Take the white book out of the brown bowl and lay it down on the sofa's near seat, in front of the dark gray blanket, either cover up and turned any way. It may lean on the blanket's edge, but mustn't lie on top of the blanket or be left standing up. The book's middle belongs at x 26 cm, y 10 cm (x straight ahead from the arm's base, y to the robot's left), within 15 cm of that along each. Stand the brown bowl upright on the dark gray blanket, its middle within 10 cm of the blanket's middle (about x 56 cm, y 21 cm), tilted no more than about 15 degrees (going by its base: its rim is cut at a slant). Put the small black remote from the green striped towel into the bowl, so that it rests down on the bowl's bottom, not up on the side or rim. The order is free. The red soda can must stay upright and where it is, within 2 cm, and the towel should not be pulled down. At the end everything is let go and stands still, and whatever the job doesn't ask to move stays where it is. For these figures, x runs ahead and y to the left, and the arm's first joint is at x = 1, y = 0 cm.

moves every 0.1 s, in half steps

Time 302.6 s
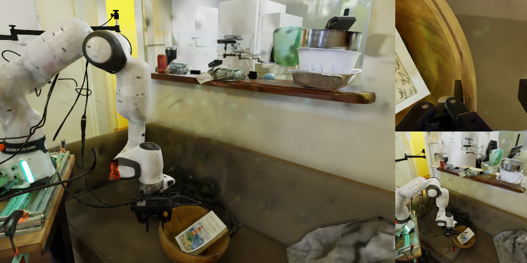C518 R460670454501600500400501495055e433501454

R516422497504506502500
R528392493508512503500
R539374490512516503500
R555388487518524504513
R565408484523532506513
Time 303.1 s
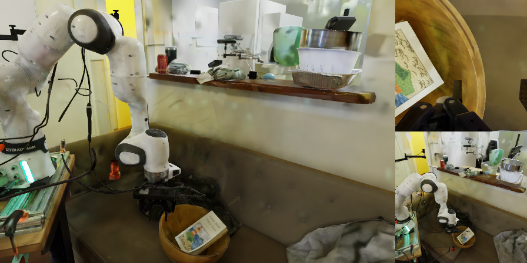C518 R465655451497600504400497505062e428488449

R577436481525538506522
R588456478527540506512
R599476481529544505519
R603488486531546507510
R608502490531546507508
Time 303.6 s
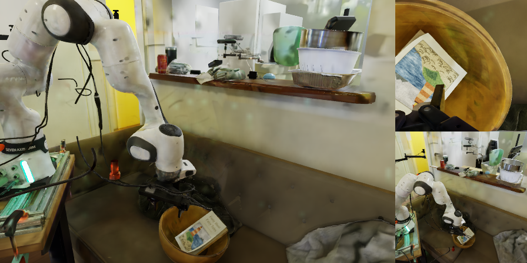C518 R475646445492598519405487528087e423484435

R610516492531546505500
R610530494531548505500
R610540494533548505500
R610544494533548505500
R614544491533550505500
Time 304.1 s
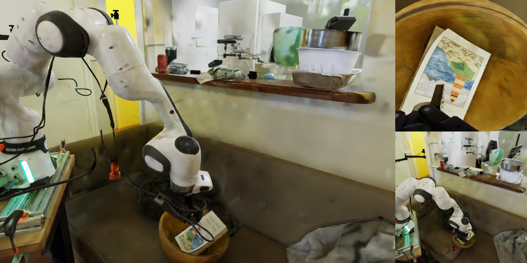C518 R487648441492593535417474550087e425492425

R612542491532548503500
R606536492530542501500
R596532495526536500500
R578524499520528498500
R572520501518524496500
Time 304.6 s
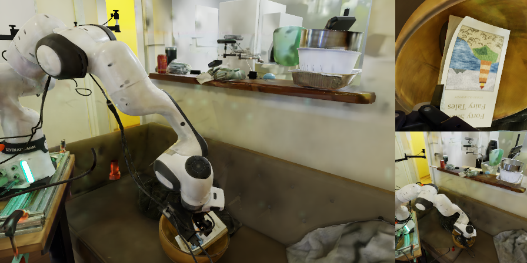C518 R497653438495588547431463562087e427503420

R567518504516522495500
R564514502516522495500
R562514500516520495500
R560512498516520495500
R560512496516520495500
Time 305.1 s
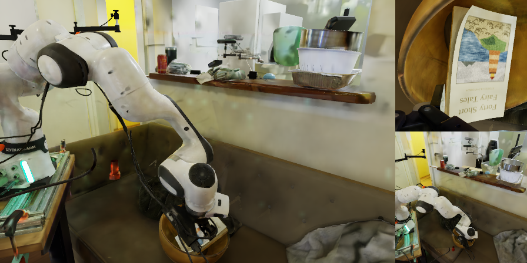C518 R502654438497586551437459566087e427508418

R558512497516520495500
R552512499514516495500
R546510502511512493500
R542508502509510491500
R541504504509508491500
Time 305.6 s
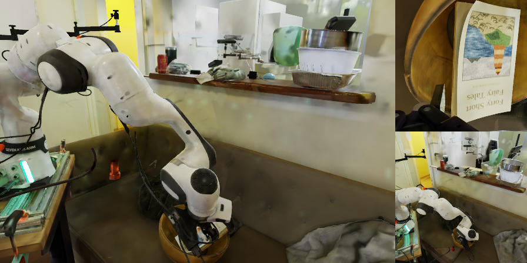C518 R504655437498585553440457567087e428511417

R541504504509508491500
R538502502507508491500
R532504501507506491500
R522504498505504493500
R514504499
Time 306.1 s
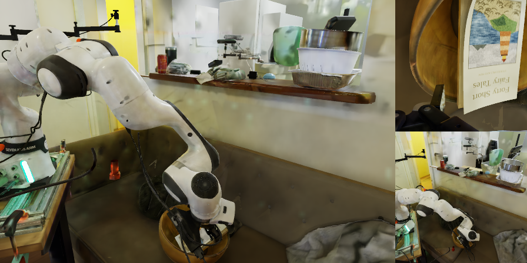C518 R508655438503583556442456568087e428513416

R506502497
hold
hold
R498498502
R496498502
